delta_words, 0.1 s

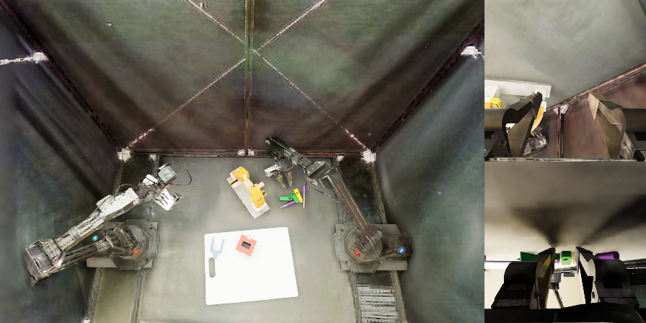R 208 1234 480, 35 56 -75, 91 -1 42, 22. L -267 1069 394, 43 81 41, -70 0 72, 56. Camera 1247, 0 90 44, 100 0 0

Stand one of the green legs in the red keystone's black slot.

R up 10 tipaway 0 open 1 L right 1 down 4 away 2 tipnear 1 tipleft 1 open 1
